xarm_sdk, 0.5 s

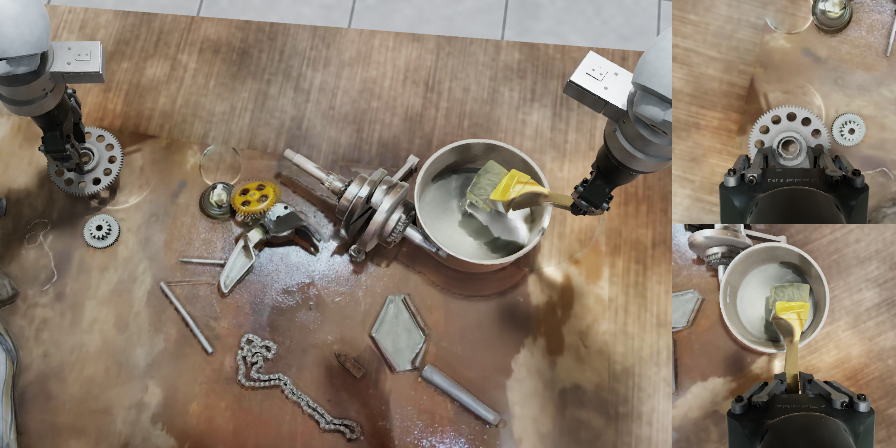R 495 -241 163, 2 4 -100, 89 -45 0, 16. L 493 404 63, -1 1 -100, -96 -26 1, 43. Camera 99 -18 1032, 35 6 -94, 18 -98 0
right.set_servo_cartesian([495.4, -240.9, 163.0, 179.7, -2.5, 63.3])
right.set_gripper_position(130)
left.set_servo_cartesian([493.0, 404.1, 62.8, 179.7, 0.4, -74.7])
left.set_gripper_position(357)

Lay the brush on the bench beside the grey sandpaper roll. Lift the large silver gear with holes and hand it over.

right.set_servo_cartesian([494.5, -241.3, 201.6, 179.7, -2.4, 63.2])
right.set_gripper_position(0)
left.set_servo_cartesian([493.7, 388.1, 88.6, 179.8, 0.2, -74.9])
left.set_gripper_position(0)
